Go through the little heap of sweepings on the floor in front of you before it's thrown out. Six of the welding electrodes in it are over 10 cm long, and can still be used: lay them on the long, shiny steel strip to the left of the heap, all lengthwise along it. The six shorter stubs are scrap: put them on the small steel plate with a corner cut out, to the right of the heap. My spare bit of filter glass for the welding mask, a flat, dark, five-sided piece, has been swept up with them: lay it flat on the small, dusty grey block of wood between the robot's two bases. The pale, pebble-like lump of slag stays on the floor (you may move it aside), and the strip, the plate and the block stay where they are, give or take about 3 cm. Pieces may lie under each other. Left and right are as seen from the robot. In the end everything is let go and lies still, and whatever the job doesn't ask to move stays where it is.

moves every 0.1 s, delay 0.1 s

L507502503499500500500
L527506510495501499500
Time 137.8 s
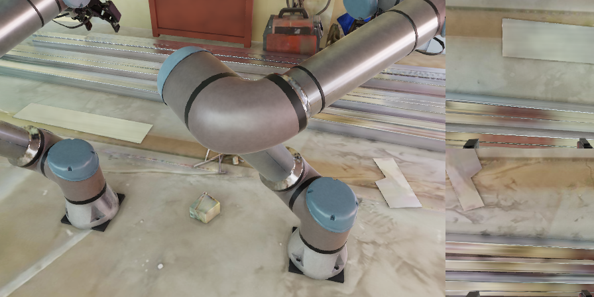C541 R600598461511589545403499525088 L409599507512588545403502522087

L559514519490502498500
L596525526485503498500
L634539528480503499500
L614534521483502500500
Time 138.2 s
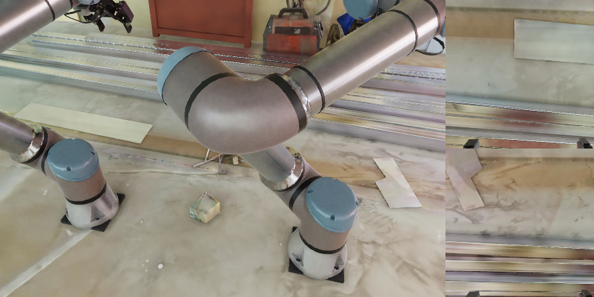C541 R600598461511589545403499525088 L425603512514592537403505524087

L637546513480502502500
L602535505485501502500
L626549496483501504500
L596538494487501503500
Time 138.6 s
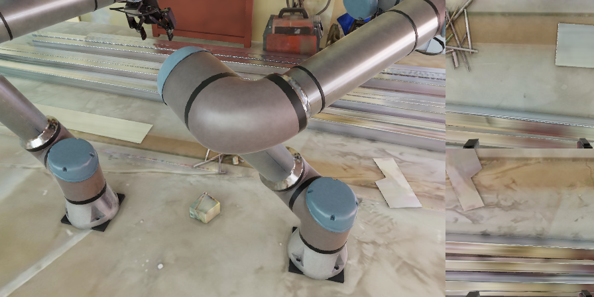C541 R600598461511589545403499525088 L454613515513597523403507524087

L619553482485501506500
L591542483489500505500
L608555471487500507500
L613562462487500509500
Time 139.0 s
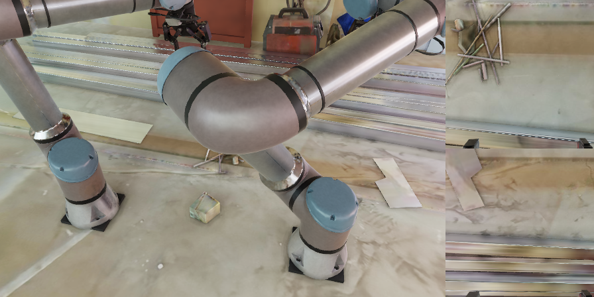C541 R600598461511589545403499525088 L479624511509599511403506524087

L591551467489500507500
L585551463490500507500
L565541469493500506500
L545529477495500504500
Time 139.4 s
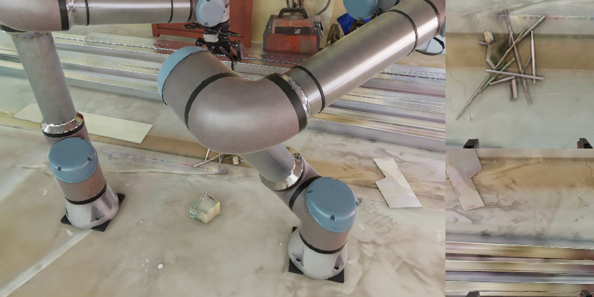C541 R600598461511589545403499525088 L502637503502600502403502524087

L528518485497500503500
L515509492
L508504496
L504502498
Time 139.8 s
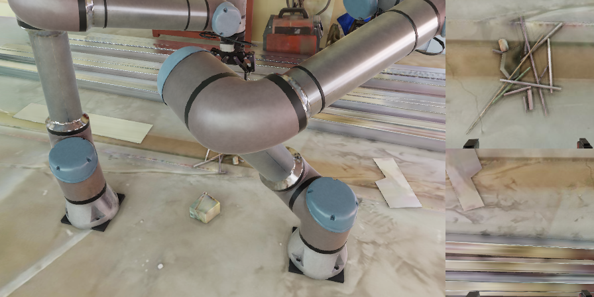C541 R600598461511589545403499525088 L508642499500600500403500524087

L502501499
hold
hold
hold
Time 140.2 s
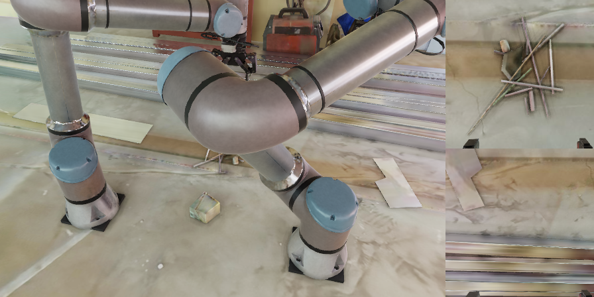C541 R600598461511589545403499525088 L509642499500600500403500524087

hold
L500501500500499500500
L499505500500496500500
L498511501500491500500
L496519501501485500500
L494528501501478500500
L491536501501472500500
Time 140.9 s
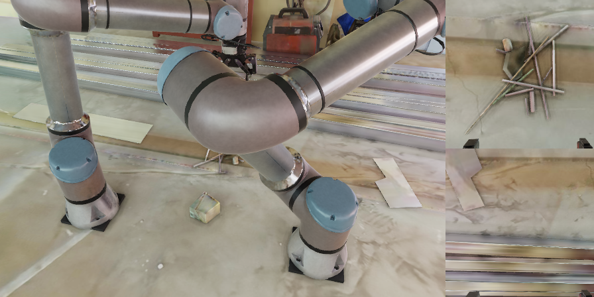C541 R600598461511589545403499525088 L509645499500600500401500515087

L488543501500467500500
L485548501500463500500
L482552500500459500500
L480555499500456500500
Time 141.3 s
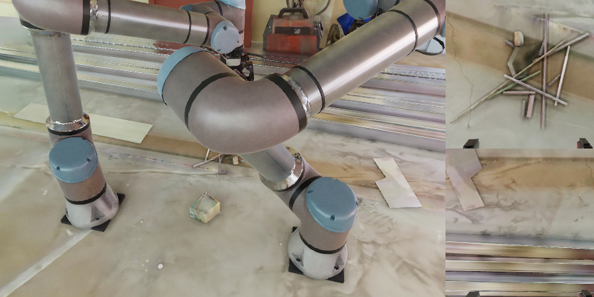C541 R600598461511589545403499525088 L506655499500600500401500487087

L477557497500454500500
L475557496500453500500
L473557495500453500500
L472555494500454500500
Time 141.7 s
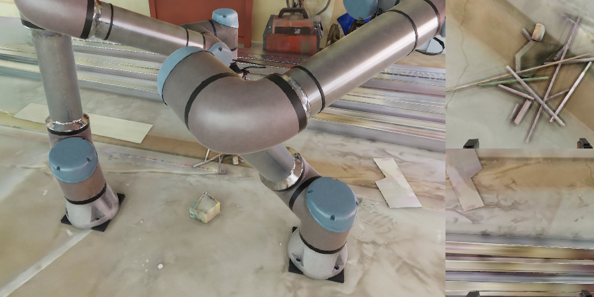C541 R600598461511589545403499525088 L501668498500600500413500451087

L471552493500455500500
L471548492500457500500
L472544492500460500500
L474538492500464500500
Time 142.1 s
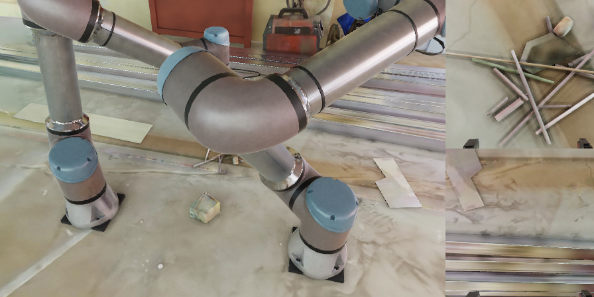C541 R600598461511589545403499525088 L494681497500600500437500423087

L476532493500469500500
L480526494500475500500
L485519496500482500500
L490512497500489500500
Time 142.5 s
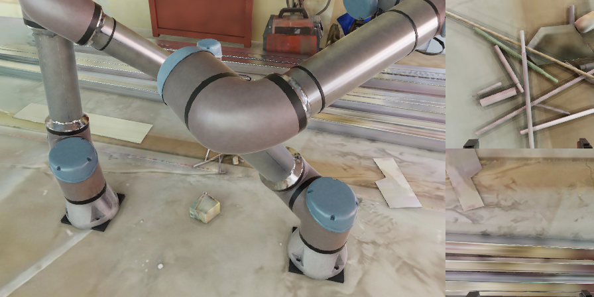C541 R600598461511589545403499525088 L489688495500600500458500409087

L494507499500494500500
L496504500500497500500
L498502500
L498501500
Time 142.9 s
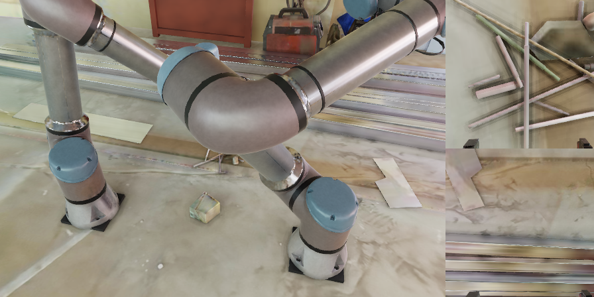C541 R600598461511589545403499525088 L488690495500600500462500407087

hold
hold
hold
hold
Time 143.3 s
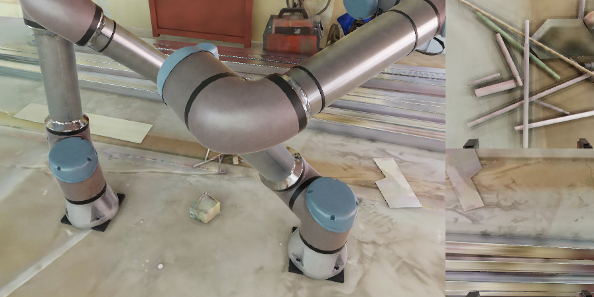C541 R600598461511589545403499525088 L487690495500600500463500407087

hold
L502501500500500500460
L504502499500500500460
L506503498500500500460
L507504498
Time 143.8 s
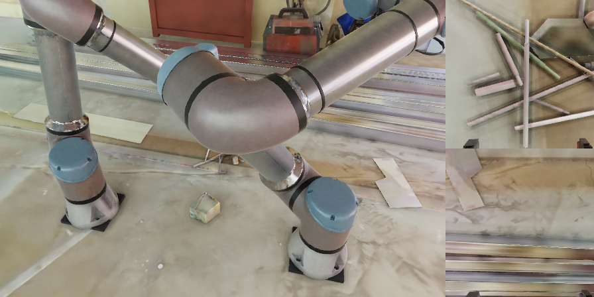C541 R600598461511589545403499525088 L487690495500600500463500407080

L508505497500500500460
L508505497500500500460
L508506497500500500461
L508506498500500500465
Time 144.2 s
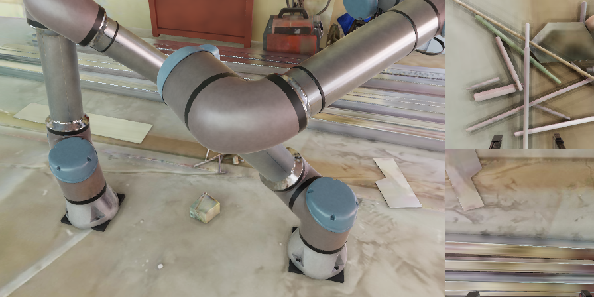C541 R600598461511589545403499525088 L489691494500600500463500407044

L507506498500500500468
L506507498500500500479
L505507498500500500493
L505508498
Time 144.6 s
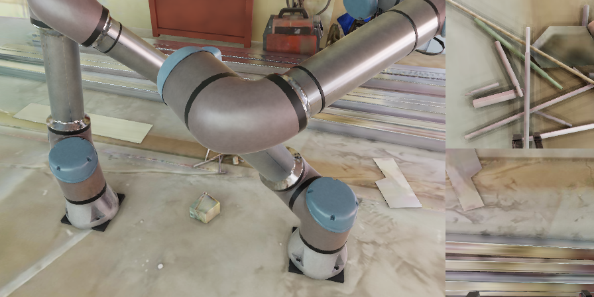C541 R600598461511589545403499525088 L490693494500600500463500407012

L503511499
L502514499
L501513499
L501512499
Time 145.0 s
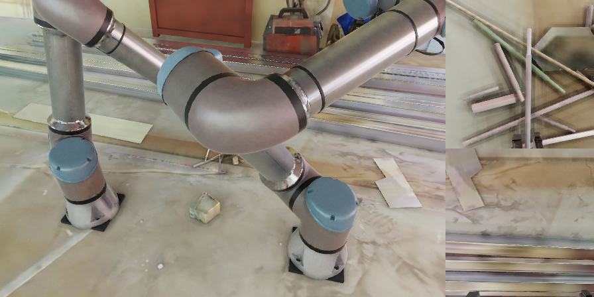C541 R600598461511589545403499525088 L491695493500600500463500407012

L501510499
L501508499
L501506499
L501504499
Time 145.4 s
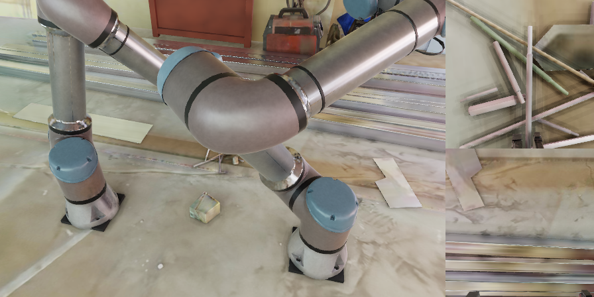C541 R600598461511589545403499525088 L491697493500600500463500407012

L501503499
L500502499500500500488
L500501499500500500488
L500501499500500500488
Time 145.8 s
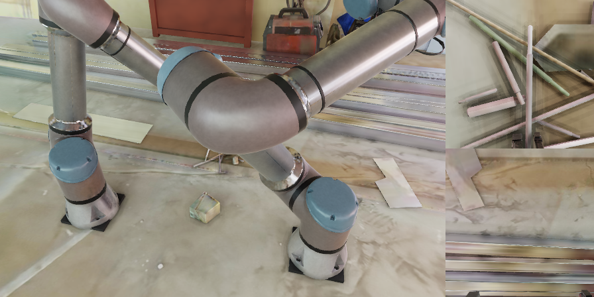C541 R600598461511589545403499525088 L491698493500600500463500407012

hold
L500500500500500500493
hold
L500497500
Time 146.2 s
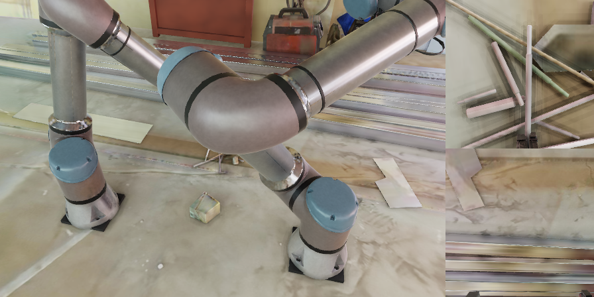C541 R600598461511589545403499525088 L491698493500600500463500407004

L500494500
L500488500
L500482500
L501478501
L501476501
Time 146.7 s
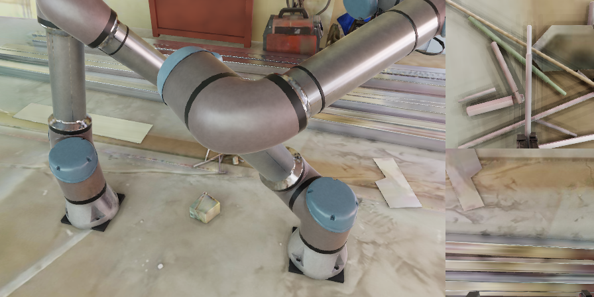C541 R600598461511589545403499525088 L491695493499600500463500407004

L501480501
L501486501
L501491501
L501494501
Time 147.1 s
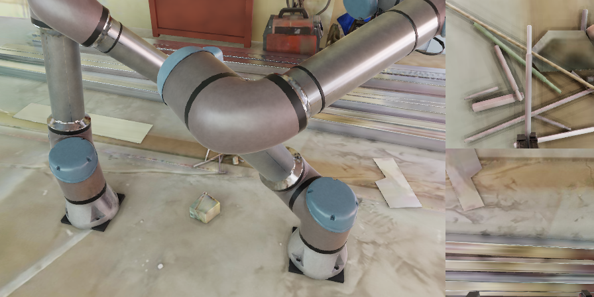C541 R600598461511589545403499525088 L491692493499600500463500407004

L501496501
L501497501
L500498501
hold
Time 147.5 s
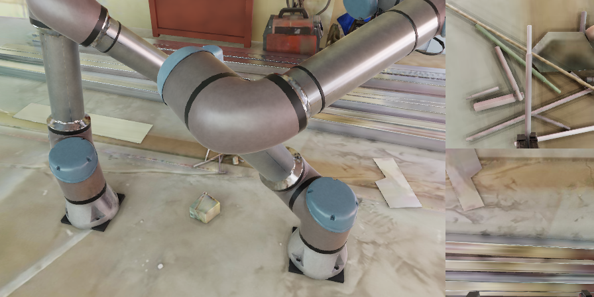C541 R600598461511589545403499525088 L491691493500600500463500407004

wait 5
L495501504
L479501517
L455502535500499500496
L425504553
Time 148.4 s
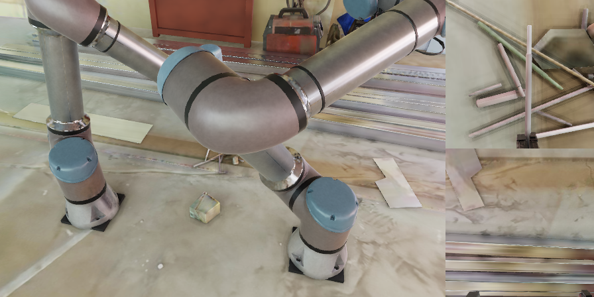C541 R600598461511589545403499525088 L488691496500600500463500407004

L395505567500497500496
L410504555
L390505556500497500496
L371505551500497500496
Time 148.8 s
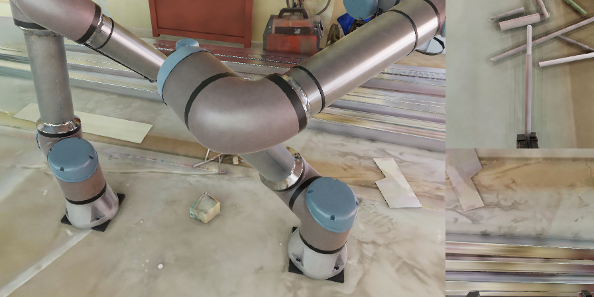C541 R600598461511589545403499525088 L467692511500600500465500406004

L394504539
L376505534500497500496
L367505525500497500496
L393504516
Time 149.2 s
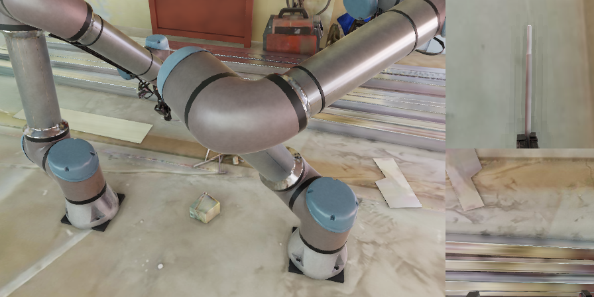C541 R600598461511589545403499525088 L438693521500600500467500406004

L386504509
L390504501500498500496
L397504496
L416504493500498500496
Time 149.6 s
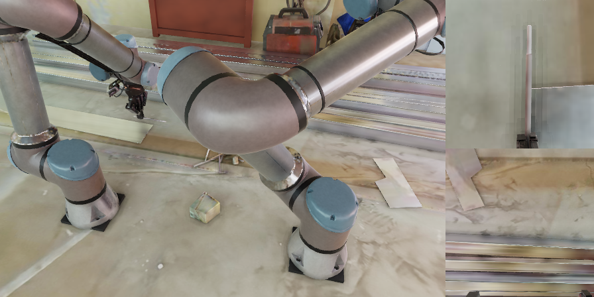C541 R600598461511589545403499525088 L410694524500600500469500405004

L443503493
L466502495
L483501497
L492500498
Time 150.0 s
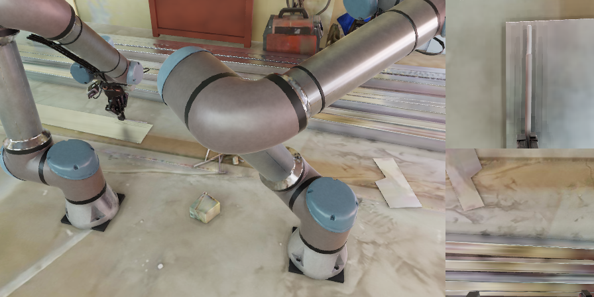C541 R600598461511589545403499525088 L397694522500600500470500405004

L496500499
hold
hold
hold
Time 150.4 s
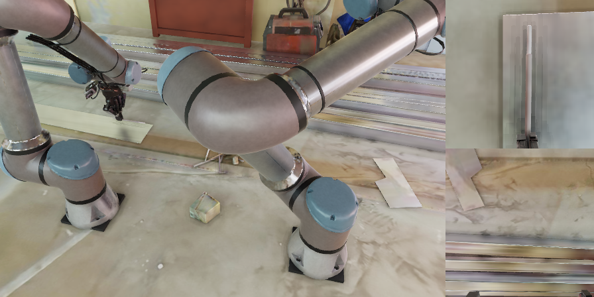C541 R600598461511589545403499525088 L396694522500600500470500405004

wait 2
R500501501
R499502502500501501500
R498505505500502503500
R497509509499504505500
R496513513498506507500
R494518517498508508500
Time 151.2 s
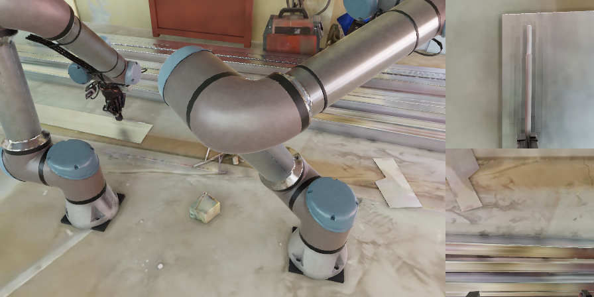C541 R599600463510589545404497527088 L396694522500600500470500405004

R491522521497509510500
R488526525496511511500
R485530528496513512500
R481534532495514513500
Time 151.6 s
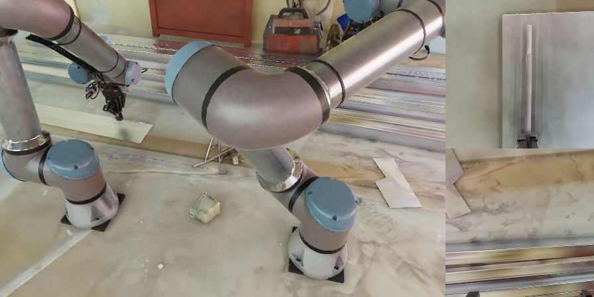C541 R597605468506591542407490535088 L396694522500600500470500405004

R477538534494516514500
R472542536493517514500
R468545537492518514500
R463549538491519514500
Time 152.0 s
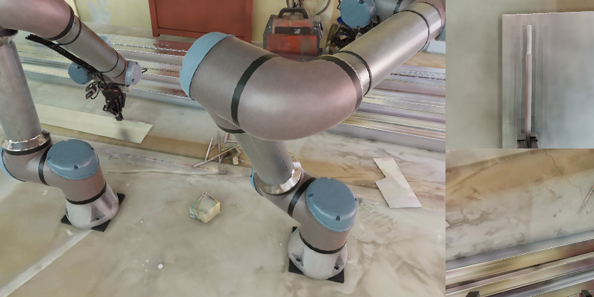C541 R592614476500593537414481548088 L396694522500600500470500405004

R457552538490520513500
R452555537489521513500
R447558536488522512500
R442560534488522510500
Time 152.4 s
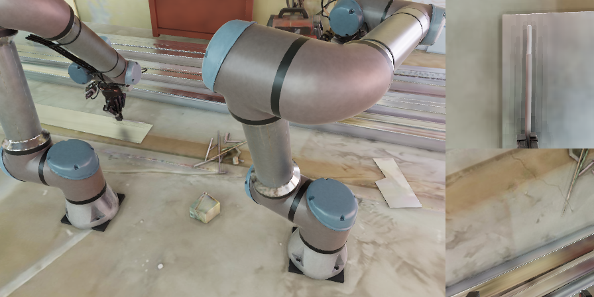C541 R582626486495595530426477563088 L396694522500600500470500405004

R437562531488523509500
R434564527488523508500
R430565522488523506500
R428565518488523505500
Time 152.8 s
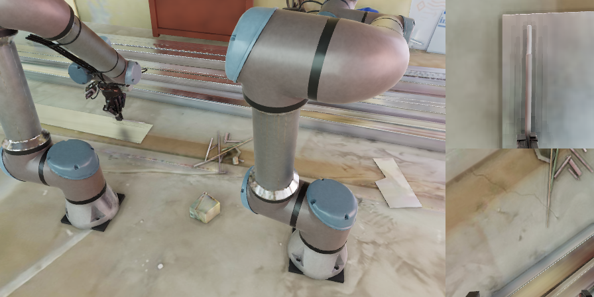C541 R567641493493597521441478578088 L396694522500600500470500405004

R427565513488523504500
R426564508488522502500
R427563503489522501500
R428562499489521500500
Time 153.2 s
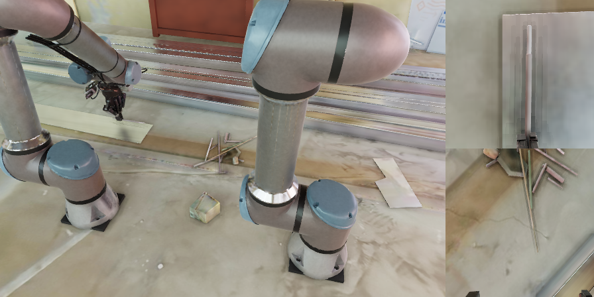C541 R549656497493599513458485590088 L396694522500600500470500405004

R431559495490520499500
R434557491491519498500
R438553488492518498500
R443550486493517497500
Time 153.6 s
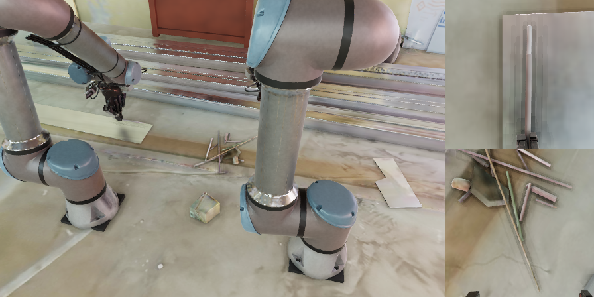C541 R533670496495600506474493596088 L396694522500600500470500405004

R448545485494515497500
R454541485495513497500
R460535485496512497500
R467530486497510497500
